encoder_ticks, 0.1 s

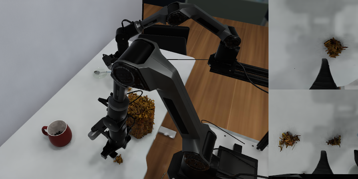R joints 25 153 -116 -7 62 -25, 472 -138 60, -1 -9 -100, 78 -63 5, 52. L joints -1 120 -38 2 11 8, 261 297 66, -1 0 -100, -21 -98 0, 51. Camera 39 618 780, 31 -64 -71, -90 -43 0
2328,3793,725,1973,2756,1764,52,2036,3418,1612,2065,2174,2136,51

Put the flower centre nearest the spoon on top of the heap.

2328,3852,680,1971,2761,1698,52,2036,3418,1612,2065,2174,2136,52
